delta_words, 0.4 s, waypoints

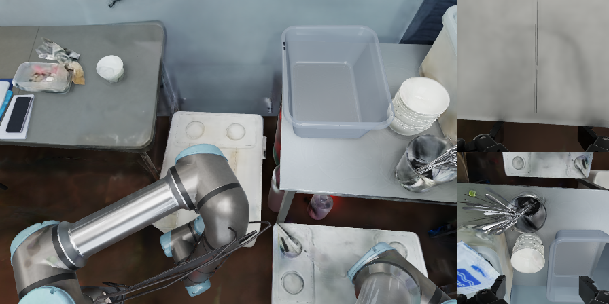R 474 510 349, 4 87 48, -100 1 5, 88. L -165 1362 334, -13 98 15, 99 15 -8, 87. Camera 1728, -4 89 46, 100 5 0

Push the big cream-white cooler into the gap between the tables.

L right 5 up 3 away 24 tipaway 1 open 1
